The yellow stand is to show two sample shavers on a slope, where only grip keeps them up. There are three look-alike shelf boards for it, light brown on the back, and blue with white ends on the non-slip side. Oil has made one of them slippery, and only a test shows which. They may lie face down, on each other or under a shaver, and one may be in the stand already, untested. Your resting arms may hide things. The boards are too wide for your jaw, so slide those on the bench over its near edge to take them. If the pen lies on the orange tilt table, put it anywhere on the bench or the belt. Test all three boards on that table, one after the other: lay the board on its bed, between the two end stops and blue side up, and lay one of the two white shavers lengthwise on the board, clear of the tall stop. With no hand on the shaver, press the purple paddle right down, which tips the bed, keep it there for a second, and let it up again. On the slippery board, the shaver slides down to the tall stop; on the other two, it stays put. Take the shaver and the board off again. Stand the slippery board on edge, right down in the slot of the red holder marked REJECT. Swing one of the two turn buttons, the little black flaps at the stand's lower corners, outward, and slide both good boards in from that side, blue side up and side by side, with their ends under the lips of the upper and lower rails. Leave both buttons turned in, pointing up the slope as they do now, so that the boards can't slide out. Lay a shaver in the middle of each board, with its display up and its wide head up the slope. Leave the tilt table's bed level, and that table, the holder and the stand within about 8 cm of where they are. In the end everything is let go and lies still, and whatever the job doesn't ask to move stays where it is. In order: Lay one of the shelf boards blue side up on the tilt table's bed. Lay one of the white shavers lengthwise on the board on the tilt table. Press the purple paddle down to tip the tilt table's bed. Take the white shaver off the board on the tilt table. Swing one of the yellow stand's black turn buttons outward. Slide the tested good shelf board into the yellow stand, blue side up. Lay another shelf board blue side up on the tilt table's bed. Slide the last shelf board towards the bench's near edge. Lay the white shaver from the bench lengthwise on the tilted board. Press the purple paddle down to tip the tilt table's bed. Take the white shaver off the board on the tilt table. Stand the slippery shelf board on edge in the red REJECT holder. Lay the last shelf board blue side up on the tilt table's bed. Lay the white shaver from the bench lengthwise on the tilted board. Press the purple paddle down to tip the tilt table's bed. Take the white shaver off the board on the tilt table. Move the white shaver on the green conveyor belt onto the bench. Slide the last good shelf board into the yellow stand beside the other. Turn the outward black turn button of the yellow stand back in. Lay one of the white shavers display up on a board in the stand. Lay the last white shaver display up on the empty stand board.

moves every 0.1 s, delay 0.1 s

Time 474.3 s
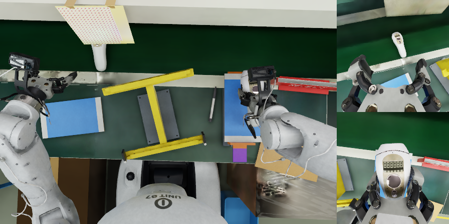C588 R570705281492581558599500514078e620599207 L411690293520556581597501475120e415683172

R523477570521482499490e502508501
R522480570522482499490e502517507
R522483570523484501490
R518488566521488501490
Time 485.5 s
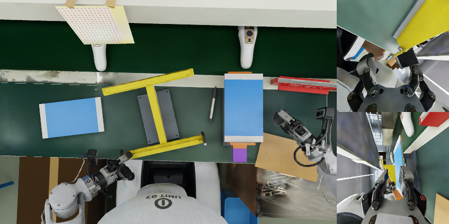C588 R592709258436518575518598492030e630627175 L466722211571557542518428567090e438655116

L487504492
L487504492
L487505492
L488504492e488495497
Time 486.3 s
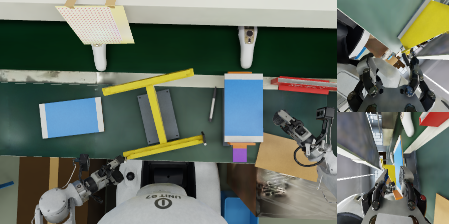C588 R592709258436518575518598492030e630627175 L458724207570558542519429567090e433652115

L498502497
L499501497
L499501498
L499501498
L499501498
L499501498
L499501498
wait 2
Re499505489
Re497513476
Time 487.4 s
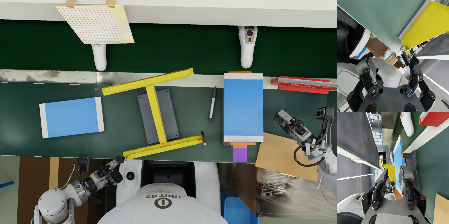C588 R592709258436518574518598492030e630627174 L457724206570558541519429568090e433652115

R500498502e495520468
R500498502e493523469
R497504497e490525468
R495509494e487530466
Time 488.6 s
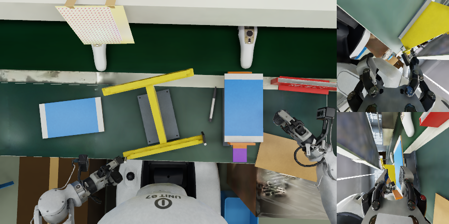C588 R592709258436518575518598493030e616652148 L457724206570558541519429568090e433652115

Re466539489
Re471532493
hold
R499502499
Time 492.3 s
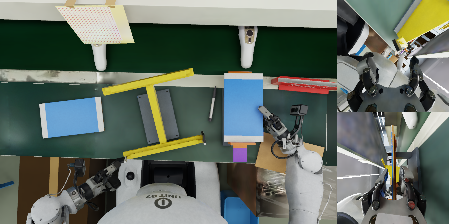C588 R578720263436501577500600499024e596676152 L457714204570558541519429568090e432645111

R499500500500500500482
R499500500500500500494
R499500500500500500494
R499500500500500500494
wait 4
R500487501 L488493506504500499460
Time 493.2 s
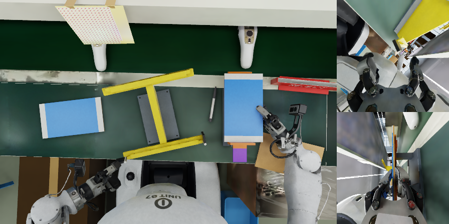C588 R578720263436500577499600499007e596676152 L457714204570558541519429568090e432645111

R499474502 L477486512507499499460
R495463502501497499494 L462479520511497501460
R489461500501495499494 L455472527515496501471
R478460498501494500494 L453468533518494501483e484509507
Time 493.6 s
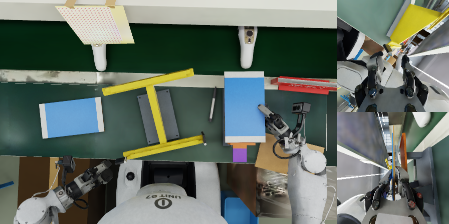C588 R575710264434500575499600499007e598673148 L447706210570551550516420558041e430647112

R468461497501493500494 L457466537519493500494e484511508
R455459496501491500494 L464465537520492500500
R448458497501491499494 L470463538522490499500
R441461496501490499494 L480465534521489498500
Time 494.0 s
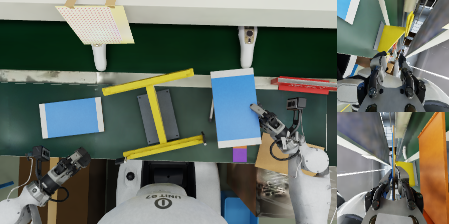C588 R561694263427500569499600498007e600670145 L432692225564532569510407534030e427653116

R438465495501490500494 L487469530519490498500e512516509
R435470496501490500494 L496475524516491498500e514512507
R434473496502491500494 L503481518513493497500
R432477496502491501494 L508485514511494497500
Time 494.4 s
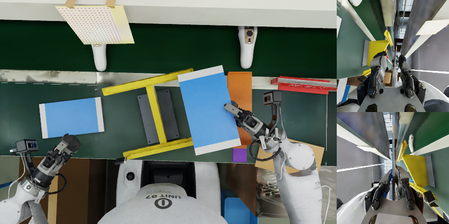C588 R536682262419501559500600498007e600671147 L428680237554510583504401510030e432659120

R431480496501491501494 L509488512509495498500
R430484497501491501494 L506494506505497499500
R430485497502492501494 L503498502
R430489497501492501494
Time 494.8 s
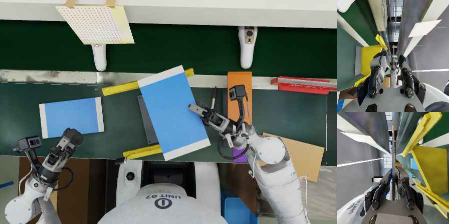C588 R508677261413501549501600499007e596678157 L431676241550500587501400500030e438661121

R429490497501492502494
R431495498501493501494
R433498498501493501494
R442501498500494501494
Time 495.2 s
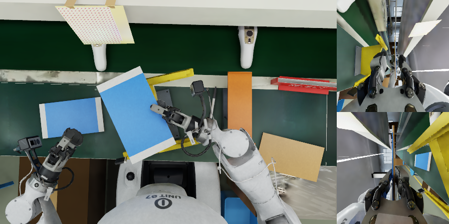C588 R481675260409501541500600499007e584687169 L431676241550500587501400500030e438661121

R451504499500496501494
R464505500500497500494
R473504499
R487502501
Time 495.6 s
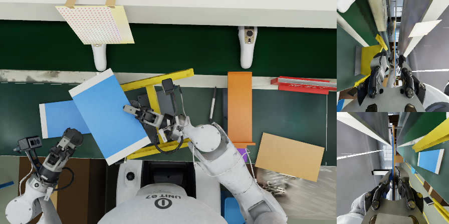C588 R463676259407500536500600499007e573690176 L431676241550500587501400500030e438661121

R496500500
hold
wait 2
L505499510
L511499520
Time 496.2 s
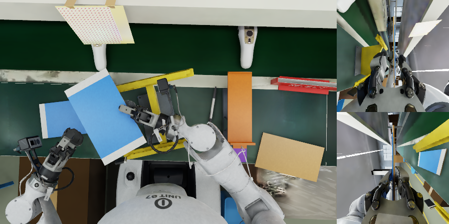C588 R461677259406500535500600499007e571691177 L431676241549501587501400500030e438662122

L516496527500502499500
L517496528
L515496525
L513497520
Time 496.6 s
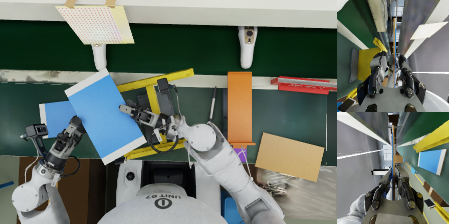C588 R461677259406500535500600499007e571691177 L437676251550501587501400501030e437667127

L507498511501501500469
L502499504501501500469
L500500500500500500482
L500500500500500500494
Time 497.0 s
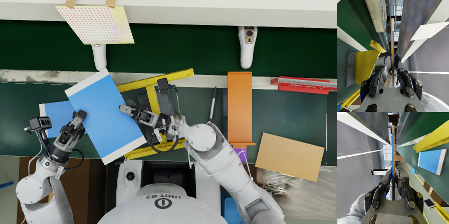C588 R461677259406500535500600499007e571691177 L439675255551500586501400500006e436670130

L500500500500500500494
L500501500500500500494
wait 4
R500500500500499500521
R500500500500499500521
R500500500500500500517
hold
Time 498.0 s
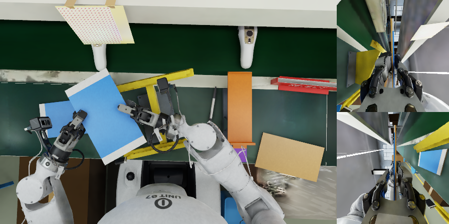C588 R461676259406500535500600499025e571691178 L439676255551500586501400500006e436670130

hold
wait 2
R510501496
R520501492
R528501491
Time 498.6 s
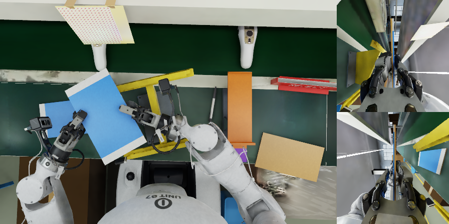C588 R463677258406500535500600499027e573690176 L439676255551500586501400500006e436670130

R529500490
R524501492
R518501493
R510500496
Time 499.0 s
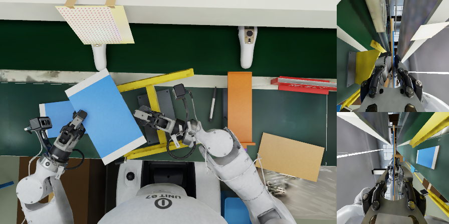C588 R473677255406500535500600499027e580688171 L439676255551500586501400500006e436670130

R504500498
hold
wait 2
R514499494498501502500 L494509496504505498494
R528499487495503503500 L487518493509511497494
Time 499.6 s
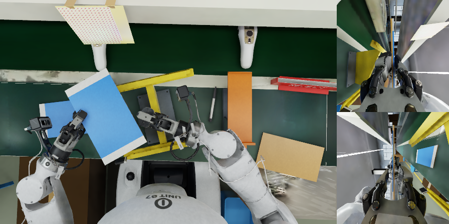C588 R475677253406500535499600499027e583687168 L439675255552498585500400498006e435670131

R533502485494504503500 L477532491511513499494
R533502485494504503500 L472537489514513500494
R534503485494504503500 L473537491512510502494
R534502484494504503500 L476533493510506504494e463503522
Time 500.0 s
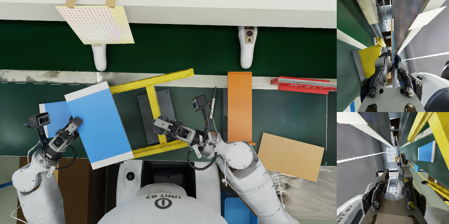C588 R488676248408497540493599491027e590681156 L432686249567482572496402480006e424675139

R542503480493506503500 L477530492510504506494e464498517
R549503477492507504500 L478535490509503509494
R558506472491509504500 L482529493507501509494
R564506470491511504500 L485521496505499508494e478494508
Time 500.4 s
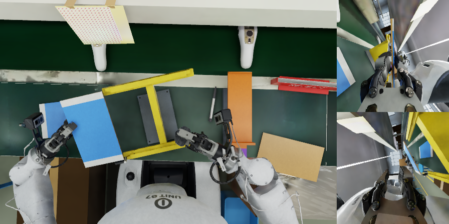C588 R506675240413495548485598484027e598667140 L423698246573479565504407465006e412676147

R565510468491513502500 L492510498503499504494e478490500
R566511468491514502500 L498506497
R567514469491515501500 L501503498
R568517469492515500500
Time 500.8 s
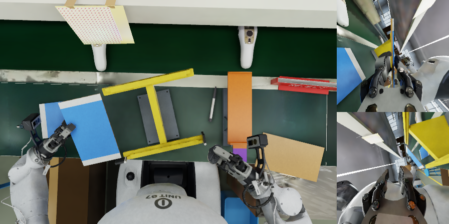C588 R532677228423495563476594478027e597643121 L420702245574480564509409461006e406674149

R567520470493516498500 Le488492498
R567523470494517497500 Le486491498
R565527471495516496500 L501503498
R564531471495516495500
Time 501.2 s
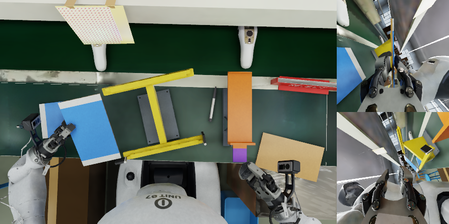C588 R559684216438501579472593477027e589628111 L420702245574480564509408461006e404672148

R562535473496516494500
R560539473496515493500
R557543475497514492500 Le491494499
R555546476497513491500 Le491494499
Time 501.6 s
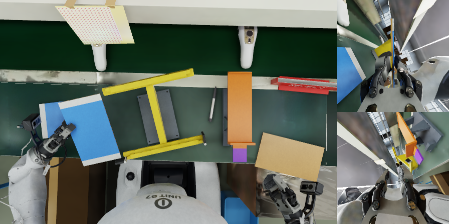C588 R583698205456510589476594478027e584629110 L420702245574480565509408461006e403672148

R550550478497513491500
R547553479497512492500
R543556481497510492500
R541556484498509491500
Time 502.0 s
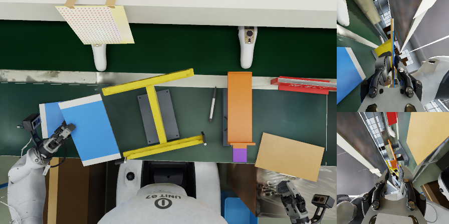C588 R604718196474518595484596477027e583641112 L420703245574480564509408461006e402671148

R534550487498508493500e497544520
R528545489498507494500e497541521
R522533493499505495500
R516526495499504497500
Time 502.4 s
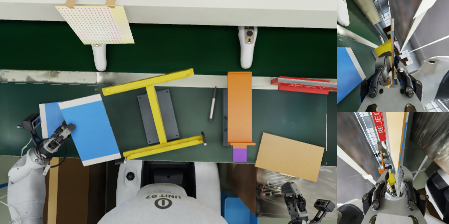C588 R617737190485523596492597476027e584656119 L420702245574480565509408461006e401671148

R508514499
R502505500
hold
hold
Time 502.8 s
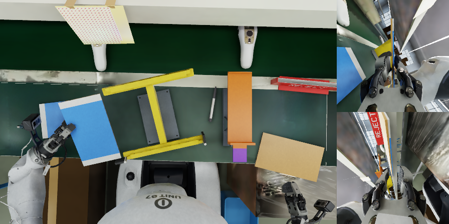C588 R620742189488524596493597475027e584661123 L420702245574480565509408461006e401671148

hold
L502500500500501498494
L504501501501502497494
L506501502
L506500502
L507499502
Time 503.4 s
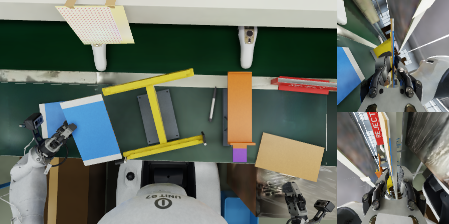C588 R620742189488524596493597475027e584661123 L421703245574478563506408460006e401672149

L507499502
L506500501500500501494
L506501501499499502494
L506500502499499502494
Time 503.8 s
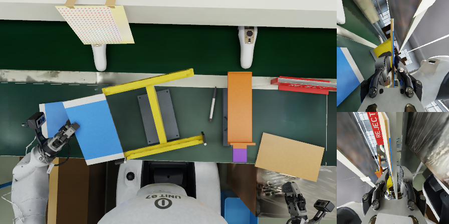C588 R620742189488524596493597475027e584661123 L424703246574479564508408461006e403672149

L505499502500499503494
L506499502
L507499501
L507499501
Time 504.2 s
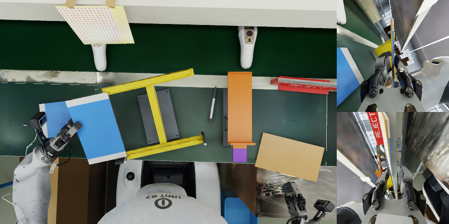C588 R620742189488524596493597475027e584661123 L426703247574481565511409461006e404672147

L507499501
L508500501
L509501500
L510501500
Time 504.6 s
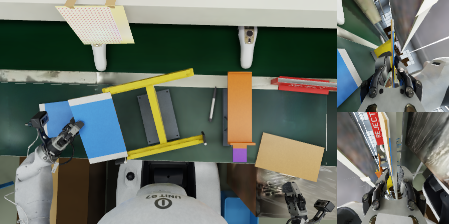C588 R620742189488524596493597475027e584661123 L427703247573481565511409461006e406673147

L511501500500501499494
L500500500500500500494
L500500500
hold
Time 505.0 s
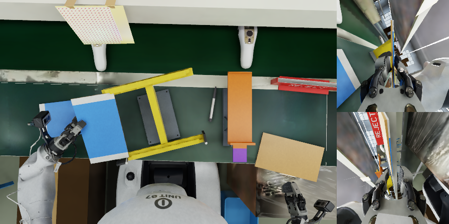C588 R620742189488524596493597475027e584661123 L429702248573480565511409461006e407673147

hold
hold
hold
L498500498500499499494
L496501497500499498494
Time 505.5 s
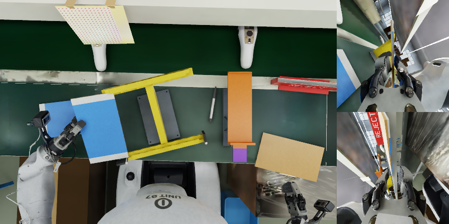C588 R620742189488524596493597475027e584661123 L429702248573481565511409461006e407673146

L496501497500499498494
L496501497500499498494
L495500496500498498494
L495501497
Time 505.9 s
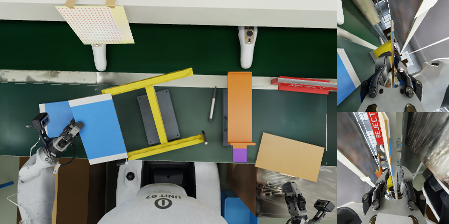C588 R620742189488524596493597475027e584661123 L427702247571479567509408461006e407673146

L495500497500498498494
L494500497e506502499
L495501496500499499494e506503500
L494500498501498498494
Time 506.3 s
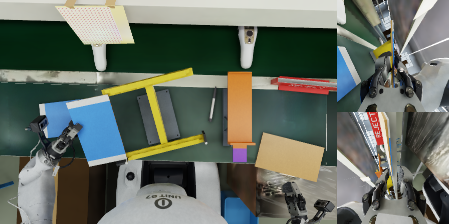C588 R620742189488524596493597475027e584661123 L425703245570477568508408461006e408673145

L494500497501498497494
L496501498
L501501500499499501494
L504500501499499502494
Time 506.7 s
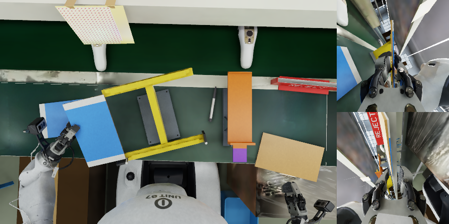C588 R620742189488524596493597475027e584661123 L424703244568476570507408461006e409673145

L504499501500498502494
L504499501500498503494
L505499502
L506499502
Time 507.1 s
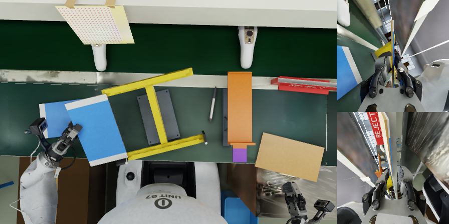C588 R620742189488524596493597475027e584661123 L425703245567479571512408462006e411673143

L506499502
L507499502
L508500501
L509500501
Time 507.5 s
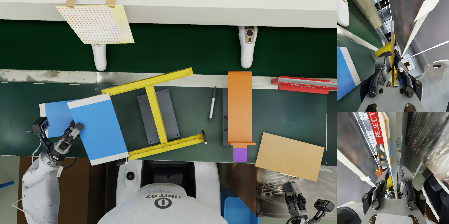C588 R620742189488524596493597475027e584661123 L427703246566479572512408462006e413674143

L510501501e510505501
L510501501500502499494e511505502
L500500500500500500494
L500500500
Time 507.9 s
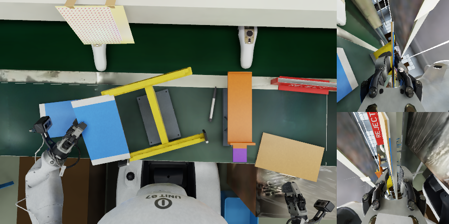C588 R620742189488524596493597475027e584661123 L429703246566478572511408462006e416675143

hold
hold
hold
hold
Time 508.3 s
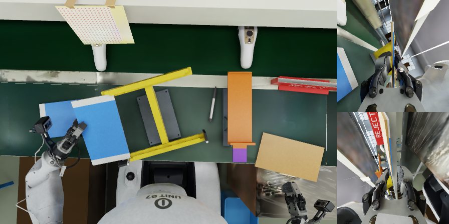C588 R620742189488524596493597475027e584661123 L429703246566479572512408462006e416675143

L498500498500500499494
L496500497501499498494
L495501497
L495500497500499498494
L494500496
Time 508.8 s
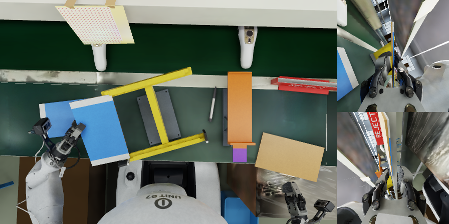C588 R620742189488524596493597475027e584661123 L428703246565477573510408461006e416675142

L495500496500499498494
L495501496500498498494
L495501496
L495500496500499498494
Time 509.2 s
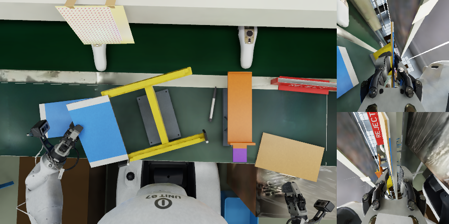C588 R620742189488524596493597475027e584661123 L426703244563475574509408461006e416674142

L494500497501498498494
L494501496
L495501496500499499494
L499500499499499500494
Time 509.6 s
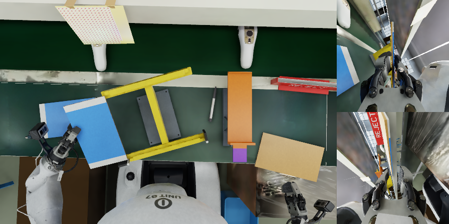C588 R620742189488524596493597475027e584661123 L424703243561473575508408461006e416674141

L502500501499499502494
L504499502500498503494
L504499502500498503494
L505499502
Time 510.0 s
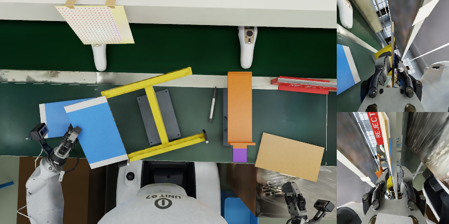C588 R620742189488524596493597475027e584661123 L425703243560476576512408462006e418674140

L505499502
L506499502e510504501
L506499502e511504501
L507499502
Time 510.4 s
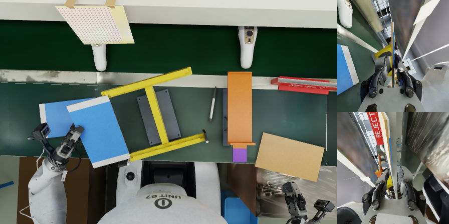C588 R620742189488524596493597475027e584661123 L427703244560477577513408462006e421675140

L507499502
L507499502
L507499502500501499494
L508499502
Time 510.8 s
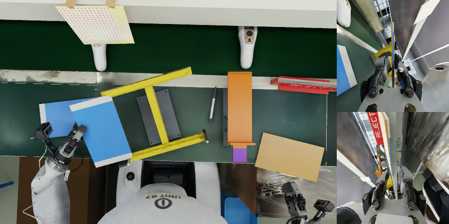C588 R620742189488524596493597475027e584661123 L429703244559477577513408462006e423675140

L508499502
L508499502
L507499502
L507499502
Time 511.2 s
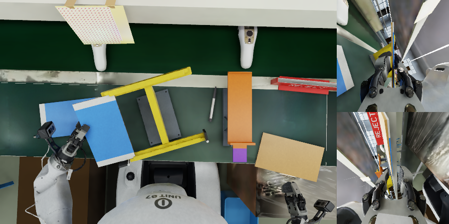C588 R620742189488524596493597475027e584661123 L432703245560477577512408462006e425676140

L508499502
L507499502
L507499502
L508499503
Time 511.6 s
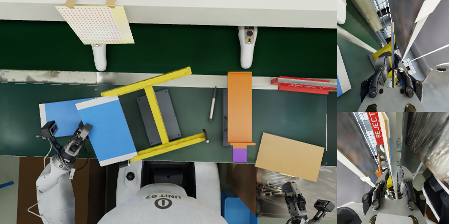C588 R620742189488524596493597475027e584661123 L434703245560477577512408462006e426676140

L507499502
L507499502
L507499502
L507499502501500499494
